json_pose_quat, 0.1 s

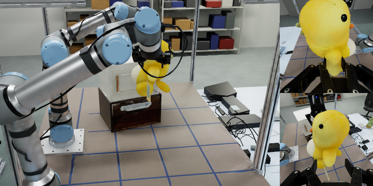R 453 -73 618, 19 69 -70, 96 -29 -2, 74. L 473 102 573, -6 -82 -57, -100 8 -2, 41. Camera 256 -1149 988, 12 90 -41, 99 -13 0
{"right": {"position": [0.453, -0.073, 0.618], "rotation": [0.237, -0.742, -0.548, -0.304], "gripper": 0.074}, "left": {"position": [0.473, 0.102, 0.573], "rotation": [0.338, 0.596, -0.654, 0.320], "gripper": 0.041}}

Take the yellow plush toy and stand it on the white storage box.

{"right": {"position": [0.453, -0.074, 0.620], "gripper": 0.075}, "left": {"position": [0.473, 0.102, 0.572], "gripper": 0.001}}
